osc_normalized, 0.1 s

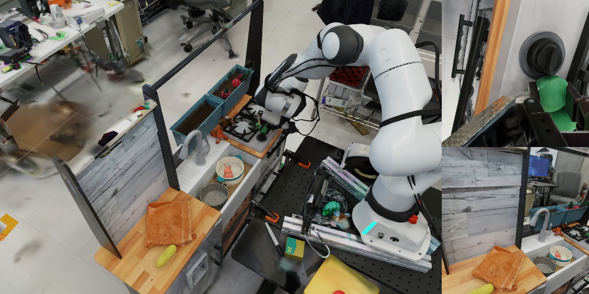R 548 -296 149, 31 9 -95, 90 28 32, 29. Camera 88 700 1267, 38 -54 -75, -82 -57 0

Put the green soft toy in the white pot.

[-0.001, 0.004, 0.080, 0.000, 0.000, 0.000, 0.99]
